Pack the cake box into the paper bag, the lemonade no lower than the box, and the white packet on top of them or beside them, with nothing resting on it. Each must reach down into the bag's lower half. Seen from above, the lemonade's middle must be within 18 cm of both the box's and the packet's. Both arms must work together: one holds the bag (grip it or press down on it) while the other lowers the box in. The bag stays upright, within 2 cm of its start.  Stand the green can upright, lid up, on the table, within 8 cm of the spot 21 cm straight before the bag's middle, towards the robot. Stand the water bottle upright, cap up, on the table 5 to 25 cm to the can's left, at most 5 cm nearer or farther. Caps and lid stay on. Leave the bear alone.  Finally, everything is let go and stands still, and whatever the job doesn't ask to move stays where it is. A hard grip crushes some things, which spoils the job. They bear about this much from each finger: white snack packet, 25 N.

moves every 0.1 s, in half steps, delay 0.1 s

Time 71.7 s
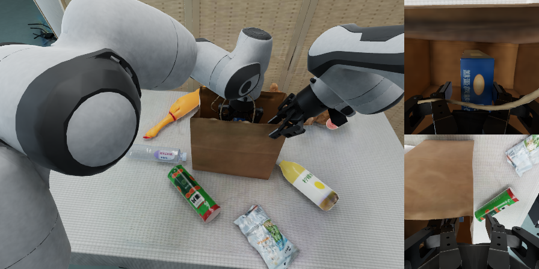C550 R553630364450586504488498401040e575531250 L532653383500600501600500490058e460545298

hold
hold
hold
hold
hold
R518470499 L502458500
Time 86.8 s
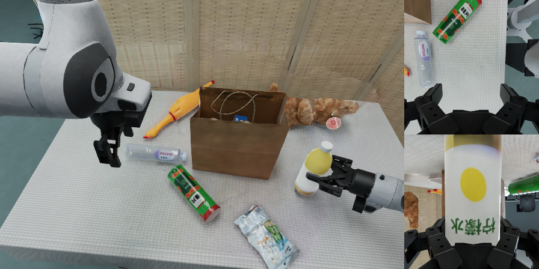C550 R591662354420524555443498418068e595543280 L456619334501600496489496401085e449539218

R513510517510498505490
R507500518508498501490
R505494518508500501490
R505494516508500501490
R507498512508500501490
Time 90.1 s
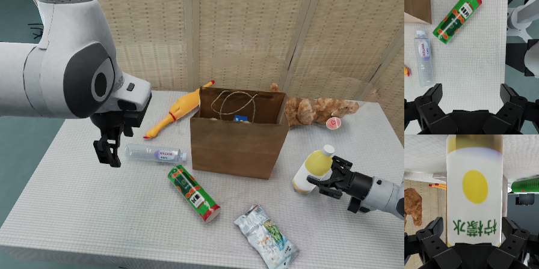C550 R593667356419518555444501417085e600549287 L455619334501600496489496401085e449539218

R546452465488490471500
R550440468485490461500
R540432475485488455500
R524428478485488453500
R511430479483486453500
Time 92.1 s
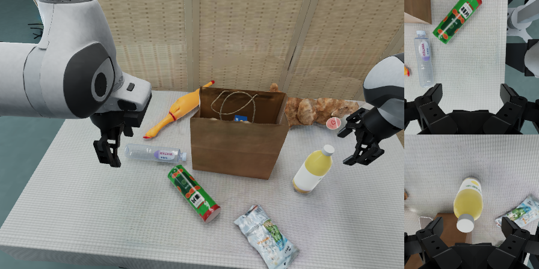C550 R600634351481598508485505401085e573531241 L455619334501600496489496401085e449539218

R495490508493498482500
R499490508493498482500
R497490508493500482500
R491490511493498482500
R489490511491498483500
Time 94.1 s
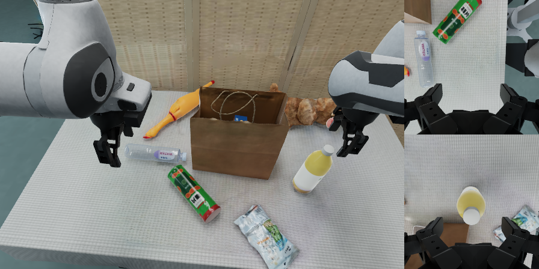C550 R597632354500600499490499401085e571530244 L455619334501600496489496401085e449539218

R498514502502500500500
R498528504
R496538506504500500500
R499544508
R499542508506500500500
R498536506506500500500
R498526504506500500500
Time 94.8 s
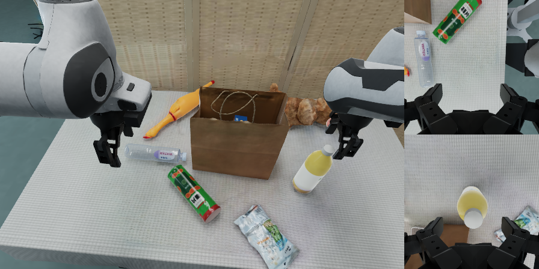C550 R596637355500600499490499401085e572531246 L455619334501600496489496401085e449539218

R498522500
R498522498504500500500
R496524494
R496524494502500500500
R498520496
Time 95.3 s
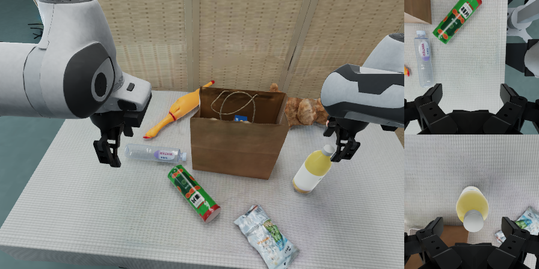C550 R596639355500600499490499400085e572531247 L455619334501600496489496401085e449539218

R498514500
R500512502
R500510502
R500508502506500500460
R500508500504500500460
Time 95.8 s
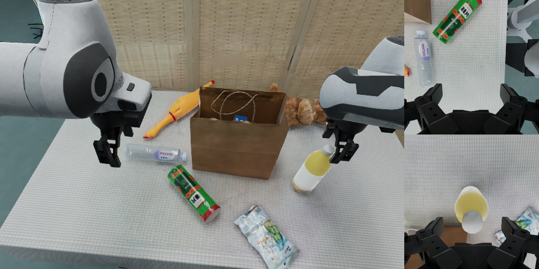C550 R596641355500600499490499400084e572531248 L455619334501600496489496401085e449539218

R500506498502500500460
R500502498502500500460
R500500500502500500460
R500498500500500500460
R498498498500500500464
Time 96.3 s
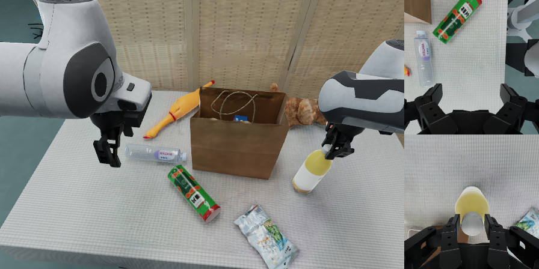C550 R596642355500600500490500400035e572531248 L455619334501600496489496401085e449539218

R498498498500500500464
R498498498500500500464
hold
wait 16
R500454500
R496410502
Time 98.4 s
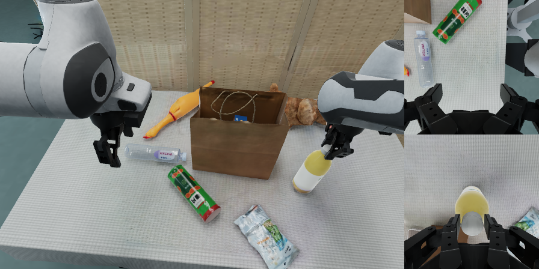C550 R595642354500600500490500400035e571531246 L455619334501600496489496401085e449539218

R494368506
R493336513
R493324519
R491328519
R491334521
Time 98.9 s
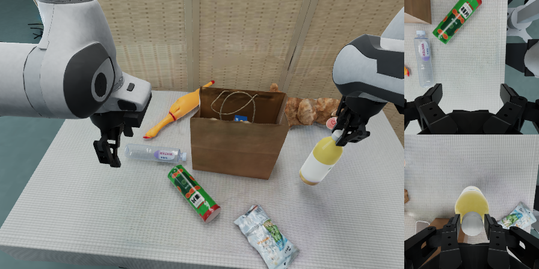C550 R595620353501600500490500400035e569531239 L455619334501600496489496401085e449539218

R489342521
R490344523
R490344525
R490342527
R490342529
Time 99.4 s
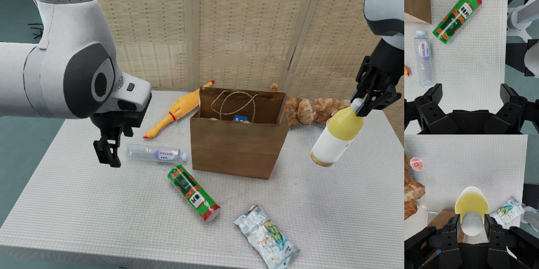C550 R593592353501600500490500401035e568531235 L455619334501600496489496401085e449539218

R477346538
R464354551
R445386566
R432418579
R428444583
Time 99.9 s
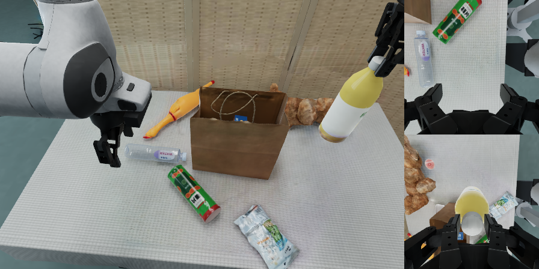C550 R586565356502600502490502401035e569531241 L455619334501600496489496401085e449539218

R424468586496498504490
R422482584496498504490
R422488582
R421492578
R421494576
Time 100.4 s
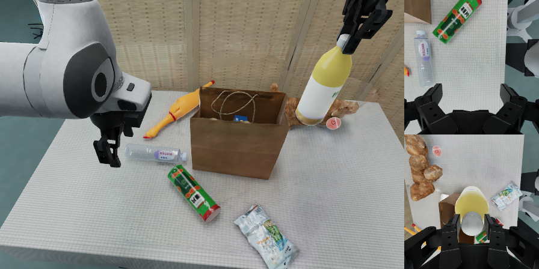C550 R570563367502600501490501401035e570531252 L455619334501600496489496401085e449539218

R427494571
R446492560
R458492555
R466490551
R469490546
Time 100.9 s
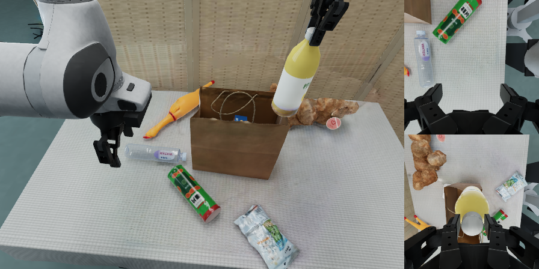C550 R559564373500600500490500400035e569532260 L455619334501600496489496401085e449539218

R473490544
R477492540
R481492537
R485494535
R486494535
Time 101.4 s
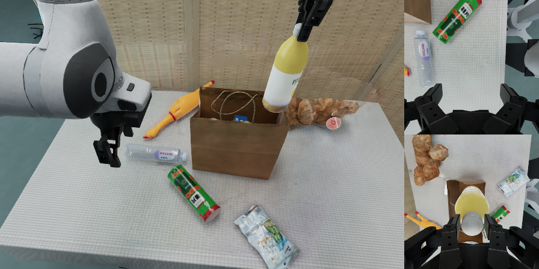C550 R554564377499600500490500400035e569533264 L455619334501600496489496401085e449539218

R486494533
R486494533
R490494529
R494494527
R500492524
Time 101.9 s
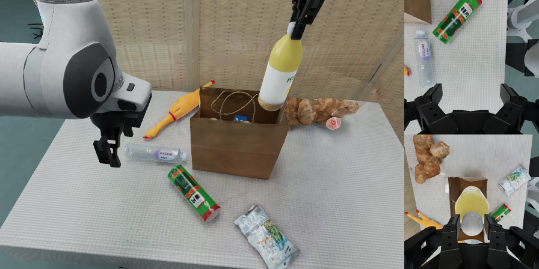C550 R551564379499600500490500400035e569534267 L455619334501600496489496401085e449539218

R502492522
R502492522
R500492522
R499490518
R499488512
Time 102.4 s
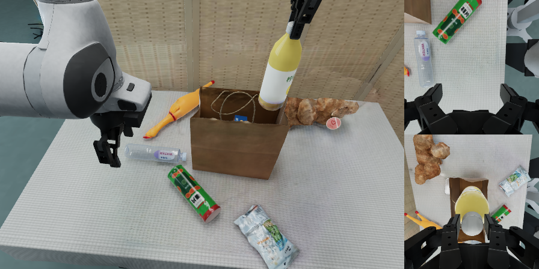C550 R551565381501600499490499400035e569535270 L455619334501600496489496401085e449539218

R500488504
R502490498
R502494496
R502500496
R502502496
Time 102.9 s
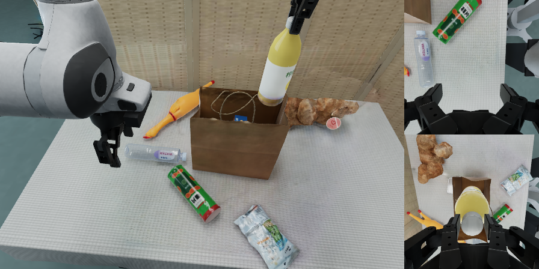C550 R551563382500600500490500400035e569536272 L455619334501600496489496401085e449539218

R502504496
R502504496
R502504496
R502504496
R500504496
R500502496
R500502496
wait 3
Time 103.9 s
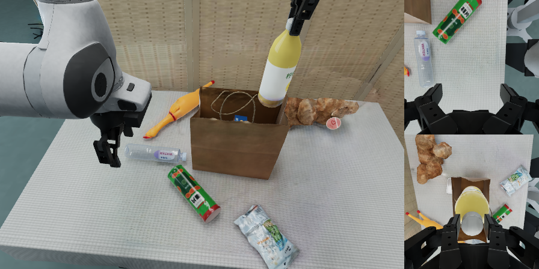C550 R551563382500600499490499400035e569535271 L455619334501600496489496401085e449539218

hold
hold
R500500504
R500500504
R500500504
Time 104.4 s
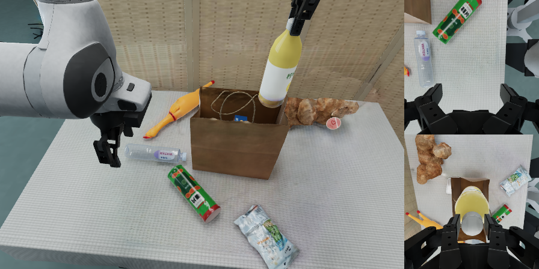C550 R551563381501600500490500400035e569535271 L455619334501600496489496401085e449539218

hold
hold
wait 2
R498530504500500502490
R495560508502500504490
R495574508502500506490
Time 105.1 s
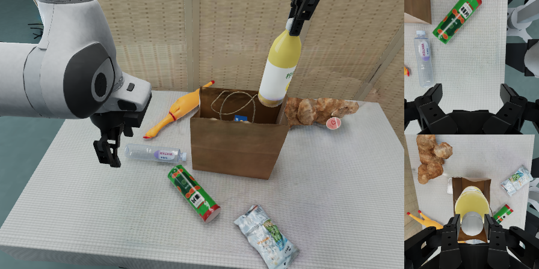C550 R551565383501600501490501400035e569535270 L455619334501600496489496401085e449539218

R496588500
R499592490
R499582486
R501584484500500504490
R501584484
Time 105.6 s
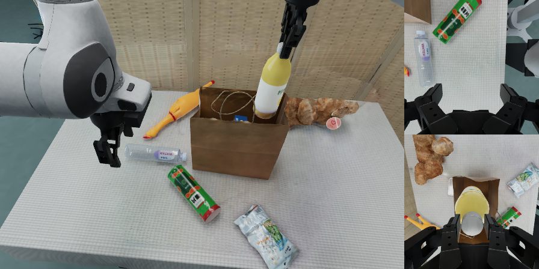C550 R551581385501600502489502401035e569534267 L455619334501600496489496401085e449539218

R501578486
R501582486
R499584488498498504490
R499578488
R499580490
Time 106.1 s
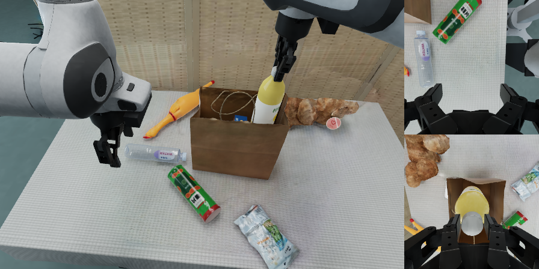C550 R552600384502600502489502401035e569533264 L455619334501600496489496401085e449539218

R499582492
R500576494500498504490
R500580494
R500584496500498502490
R500580498
